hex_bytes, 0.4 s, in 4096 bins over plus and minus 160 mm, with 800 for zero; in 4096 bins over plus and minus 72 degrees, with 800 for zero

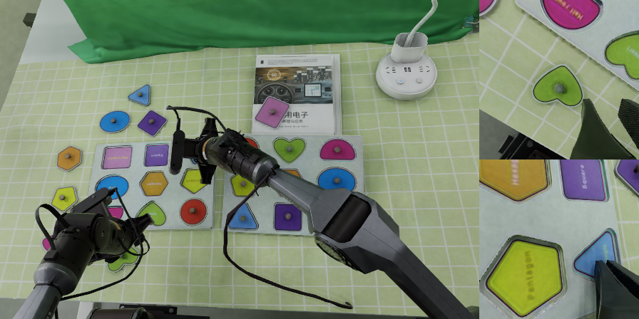R -195 820 402, -44 80 39, 12 -38 92, 4. L -321 773 180, -6 99 15, 84 -3 54, 31. Camera 837, -11 90 41, 99 12 0

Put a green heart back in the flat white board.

7C03B45838587217A6F4F8C16DA8A38387AB4A5ADB
